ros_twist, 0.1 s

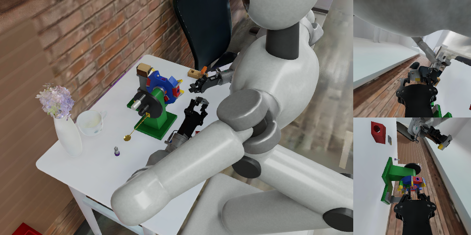R 320 -164 128, 49 87 11, -22 0 98, 20. L 210 3 230, -6 -92 39, -41 -33 -85, 32. Camera -76 710 983, 32 -60 -73, -88 -47 0

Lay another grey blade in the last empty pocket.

right_twist: {linear: {x: 0.000, y: 0.000, z: 0.000}, angular: {x: 0.00, y: 0.00, z: 0.00}}
right_gripper: {position: 0.020}
left_twist: {linear: {x: 0.020, y: 0.009, z: 0.006}, angular: {x: -0.03, y: 0.32, z: 0.06}}
left_gripper: {position: 0.000}
